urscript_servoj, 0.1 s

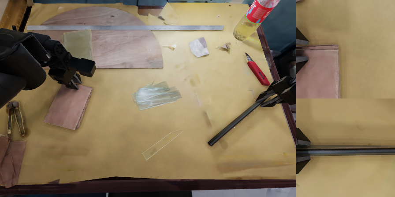R joints -19 -56 21 -61 25 -49 79, 335 -456 23, -14 22 -97, 83 56 0, 19. L joints -34 50 -49 -91 -32 15 -85, 420 313 30, -8 2 -100, -96 25 8, 21. Camera 160 30 572, 33 -3 -94, -2 -100 2
servoj([-0.3256, -0.9806, 0.3707, -1.0619, 0.4424, -0.8613, 1.3765]) # right
rq_move(210) # right
servoj([-0.5900, 0.8786, -0.8555, -1.5861, -0.5667, 0.2675, -1.4770]) # left
rq_move(204) # left

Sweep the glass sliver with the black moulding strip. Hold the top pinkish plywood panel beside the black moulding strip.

servoj([-0.3154, -0.9841, 0.3670, -1.0798, 0.4382, -0.8495, 1.3781]) # right
rq_move(255) # right
servoj([-0.5895, 0.8740, -0.8577, -1.5762, -0.5667, 0.2630, -1.4722]) # left
rq_move(207) # left
